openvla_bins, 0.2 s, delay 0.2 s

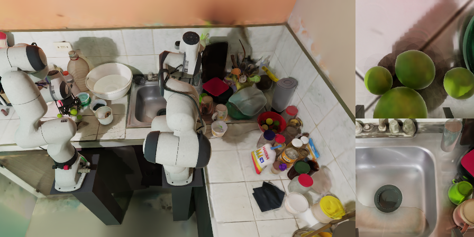R 39 -264 1206, -3 16 99, 100 -3 3, 88. L -728 -43 1517, 0 62 78, 67 -58 47, 76. Camera 1189, 0 -62 -78

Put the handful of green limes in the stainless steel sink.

128 128 128 128 128 128 254 127 128 129 128 128 127 189
